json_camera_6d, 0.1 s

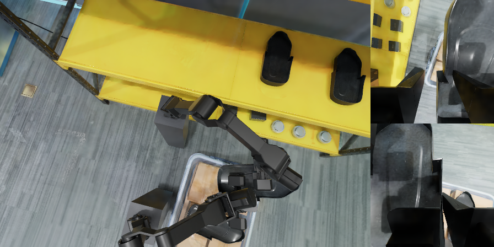R 234 300 815, 63 21 75, -4 97 -23, 1. L 287 163 829, 15 21 97, 1 98 -21, 47. Camera 1003, 0 -23 -97
{"right": {"position": [0.234, 0.300, 0.815], "rotation": [0.779, -0.118, -0.616, -0.039, 0.971, -0.235], "gripper": 0.001}, "left": {"position": [0.287, 0.163, 0.829], "rotation": [0.988, -0.041, -0.146, 0.009, 0.977, -0.214], "gripper": 0.047}}

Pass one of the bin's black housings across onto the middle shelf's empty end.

{"right": {"position": [0.234, 0.300, 0.815], "rotation": [0.779, -0.118, -0.616, -0.039, 0.971, -0.235], "gripper": 0.000}, "left": {"position": [0.288, 0.166, 0.833], "rotation": [0.988, -0.043, -0.148, 0.011, 0.977, -0.212], "gripper": 0.047}}
